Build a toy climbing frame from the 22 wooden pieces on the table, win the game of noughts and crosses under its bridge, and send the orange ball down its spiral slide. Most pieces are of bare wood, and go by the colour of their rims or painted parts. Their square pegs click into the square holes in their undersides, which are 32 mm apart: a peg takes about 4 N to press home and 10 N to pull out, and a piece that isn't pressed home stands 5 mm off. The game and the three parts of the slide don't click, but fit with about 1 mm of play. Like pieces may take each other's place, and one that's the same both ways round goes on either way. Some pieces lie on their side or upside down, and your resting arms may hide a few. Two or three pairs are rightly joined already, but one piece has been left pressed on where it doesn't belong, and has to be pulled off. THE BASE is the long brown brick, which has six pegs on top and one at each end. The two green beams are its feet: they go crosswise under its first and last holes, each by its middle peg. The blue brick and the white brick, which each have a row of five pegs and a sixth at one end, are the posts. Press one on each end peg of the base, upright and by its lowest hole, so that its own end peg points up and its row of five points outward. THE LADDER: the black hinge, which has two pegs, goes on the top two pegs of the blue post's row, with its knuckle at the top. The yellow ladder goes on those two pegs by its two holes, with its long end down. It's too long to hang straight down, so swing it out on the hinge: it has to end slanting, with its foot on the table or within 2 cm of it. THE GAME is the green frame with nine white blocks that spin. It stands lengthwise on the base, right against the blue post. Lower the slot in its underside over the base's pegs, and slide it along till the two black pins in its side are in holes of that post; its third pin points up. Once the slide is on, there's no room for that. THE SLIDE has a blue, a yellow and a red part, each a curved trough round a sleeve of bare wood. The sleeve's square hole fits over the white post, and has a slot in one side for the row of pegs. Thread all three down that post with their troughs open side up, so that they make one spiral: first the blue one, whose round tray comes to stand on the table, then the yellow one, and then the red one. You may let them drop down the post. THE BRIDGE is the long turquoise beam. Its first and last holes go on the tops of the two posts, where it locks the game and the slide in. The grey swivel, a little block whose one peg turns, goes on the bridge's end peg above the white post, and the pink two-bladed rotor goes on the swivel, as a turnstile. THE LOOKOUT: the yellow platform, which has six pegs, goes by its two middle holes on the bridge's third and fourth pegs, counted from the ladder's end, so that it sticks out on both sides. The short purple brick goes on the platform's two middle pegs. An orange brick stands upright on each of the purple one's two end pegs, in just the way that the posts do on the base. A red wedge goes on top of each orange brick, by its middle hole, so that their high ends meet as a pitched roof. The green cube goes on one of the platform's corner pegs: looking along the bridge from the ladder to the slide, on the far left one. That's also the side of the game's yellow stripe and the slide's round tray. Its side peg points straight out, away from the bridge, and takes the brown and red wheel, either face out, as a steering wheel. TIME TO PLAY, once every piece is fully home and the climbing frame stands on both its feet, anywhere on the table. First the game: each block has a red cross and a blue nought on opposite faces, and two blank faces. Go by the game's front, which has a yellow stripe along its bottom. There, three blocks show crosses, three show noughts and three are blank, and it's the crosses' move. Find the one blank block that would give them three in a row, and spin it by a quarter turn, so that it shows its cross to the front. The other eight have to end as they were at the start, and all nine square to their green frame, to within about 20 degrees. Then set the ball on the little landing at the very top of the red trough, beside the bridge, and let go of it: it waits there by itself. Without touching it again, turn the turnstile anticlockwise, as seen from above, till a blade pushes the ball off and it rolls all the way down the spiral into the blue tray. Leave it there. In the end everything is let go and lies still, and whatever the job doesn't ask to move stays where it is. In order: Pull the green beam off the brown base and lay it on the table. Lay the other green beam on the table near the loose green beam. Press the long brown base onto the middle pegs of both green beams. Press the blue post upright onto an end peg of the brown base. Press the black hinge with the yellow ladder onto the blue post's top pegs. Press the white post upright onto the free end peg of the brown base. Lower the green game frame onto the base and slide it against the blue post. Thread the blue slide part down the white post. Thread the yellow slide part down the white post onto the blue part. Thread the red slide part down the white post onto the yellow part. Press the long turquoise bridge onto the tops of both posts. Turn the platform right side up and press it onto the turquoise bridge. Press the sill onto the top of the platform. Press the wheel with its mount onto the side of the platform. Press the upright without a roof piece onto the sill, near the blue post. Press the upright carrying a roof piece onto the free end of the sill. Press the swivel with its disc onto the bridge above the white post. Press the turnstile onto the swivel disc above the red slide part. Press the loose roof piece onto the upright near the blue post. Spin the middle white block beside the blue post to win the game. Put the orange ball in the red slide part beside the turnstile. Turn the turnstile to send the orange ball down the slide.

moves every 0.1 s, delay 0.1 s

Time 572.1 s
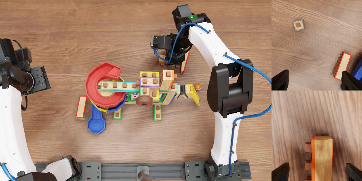C572 R530712353476597502511500599066 L418674311491595530595499532062

R495518502
R496518500
R497515501
R497513502
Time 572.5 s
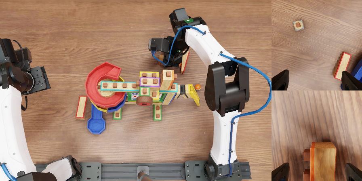C572 R529717353476597502509500600066 L418674311491595530595499532062

R498510501
R498509501
R498509502
R498510502
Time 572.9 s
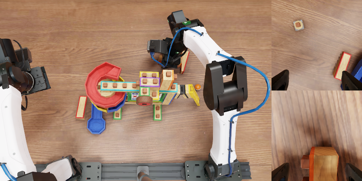C572 R528720353476597502508500600066 L418674311491595530595499532062

R498511501
R498511501
R499508501
R500505501
